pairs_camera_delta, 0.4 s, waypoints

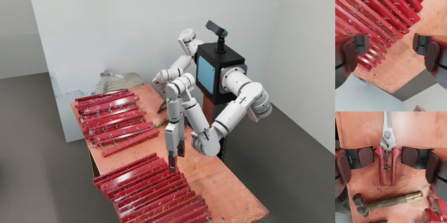R 65 137 2075, -3 84 55, -84 28 -47, 35. L 51 265 1550, 7 79 60, 38 -58 72, 102. Camera 1298, 0 -83 -56

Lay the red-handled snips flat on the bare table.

R: position x=-1 y=-13 z=-8 rotation rx=+0.5 ry=+0.4 rz=-0.2 grip=-20
